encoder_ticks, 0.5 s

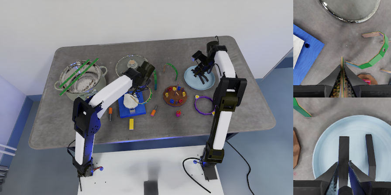R joints -8 125 114 -63 -14 -47, 487 -336 95, 24 18 -95, 64 -76 2, 13. L joints -43 118 106 -49 -16 -82, 407 -8 139, 50 -11 -86, 58 -69 43, 3. Camera -118 -3 891, 50 -2 -87, -7 -100 -2
1955,3473,3345,1328,1894,1515,13,1555,3393,3255,1492,1865,1113,3

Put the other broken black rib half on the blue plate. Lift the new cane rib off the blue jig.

1988,3649,3554,1194,1992,1520,0,1554,3385,3241,1499,1873,441,0
